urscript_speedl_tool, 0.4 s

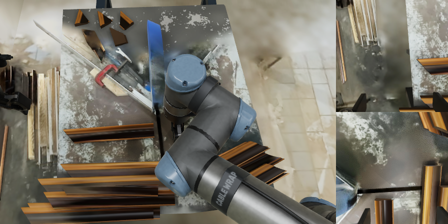R 56 744 253, 0 100 0, 8 0 -100, 87. L -407 705 269, 0 100 1, 100 0 3, 88. Camera 939, 5 93 37, 100 -5 0

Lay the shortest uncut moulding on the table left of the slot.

speedl(in_tool([0.001, 0.000, 0.001, 0.00, 0.00, 0.00]), a=5) # right
rq_move(1) # right
speedl(in_tool([0.000, 0.000, 0.000, 0.00, 0.00, 0.00]), a=5) # left
rq_move(0) # left
